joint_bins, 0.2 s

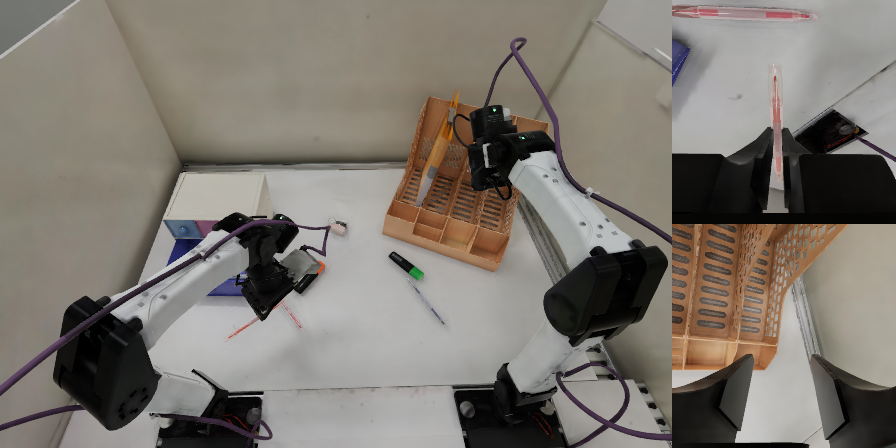R joints 9 98 101 -54 38 0, 416 -344 263, 58 -53 -61, -26 -84 48, 54. L joints -32 81 65 -72 3 19, 177 199 120, 0 -7 -100, -77 -63 5, 10. Camera -124 53 795, 62 -2 -78, -3 -100 0

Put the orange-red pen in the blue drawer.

128 128 128 128 128 128 150 145 128 133 127 124 91 0
